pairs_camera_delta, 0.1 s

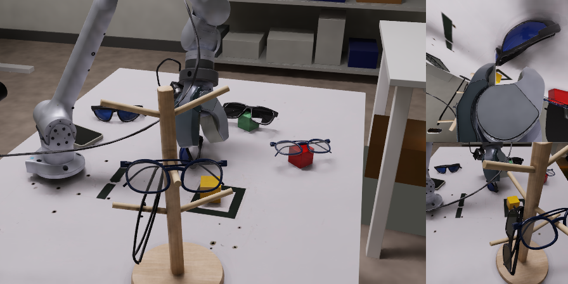R -33 0 1130, -5 99 -12, 85 11 52, 63. Camera 594, 0 -88 -48

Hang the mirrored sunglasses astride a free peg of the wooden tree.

position x=-3 y=+17 z=-4 rotation rx=-0.2 ry=+0.1 rz=+0.6 grip=+1
